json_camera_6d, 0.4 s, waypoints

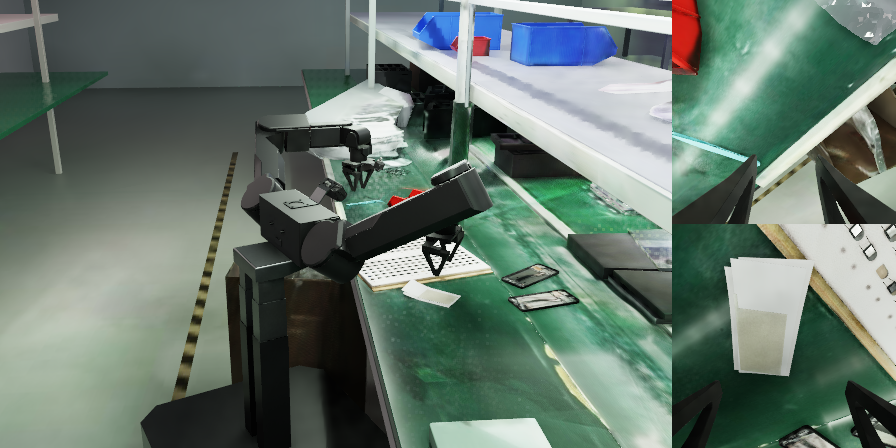R 270 102 1741, 1 94 34, 44 -31 84, 97. L 75 -127 2321, 0 94 33, -69 24 -68, 45. Base. Camera 776, 0 -94 -34
{"right": {"position": [0.270, 0.102, 1.741], "rotation": [-0.899, -0.144, 0.414, 0.438, -0.309, 0.844], "gripper": 0.097}, "left": {"position": [0.075, -0.127, 2.321], "rotation": [0.724, 0.227, -0.651, -0.690, 0.242, -0.682], "gripper": 0.045}, "base": [0.000, 0.000, 0.000]}

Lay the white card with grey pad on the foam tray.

{"right": {"position": [0.227, 0.103, 1.744], "rotation": [-0.846, -0.178, 0.503, 0.533, -0.285, 0.797], "gripper": 0.097}, "left": {"position": [0.075, -0.128, 2.320], "rotation": [0.722, 0.231, -0.652, -0.692, 0.246, -0.679], "gripper": 0.045}, "base": [0.000, 0.000, 0.000]}
